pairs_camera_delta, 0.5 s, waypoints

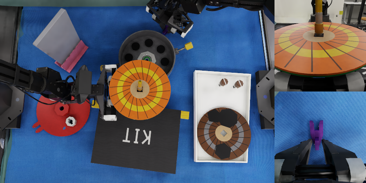R 101 -216 833, 3 21 98, 77 62 -15, 18. L 3 3 669, 100 -1 -3, 0 97 -23, 7. Camera 792, -2 -21 -98

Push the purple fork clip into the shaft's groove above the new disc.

R: position x=+0 y=-4 z=+0 rotation rx=+0.0 ry=-0.6 rz=+0.4 grip=+2 | L: position x=+0 y=+0 z=+0 rotation rx=+0.1 ry=+0.1 rz=+0.0 grip=-7
